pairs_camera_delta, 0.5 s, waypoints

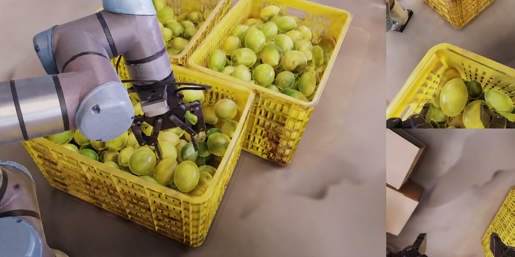R 569 -10 550, 10 22 97, -97 -20 15, 87. L -31 46 685, 24 81 54, -97 24 8, 70. Camera 828, 1 -64 -76

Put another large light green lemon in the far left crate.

R: grip=+1 | L: position x=+16 y=+53 z=+32 rotation rx=+7.6 ry=+0.1 rz=-1.6 grip=+1
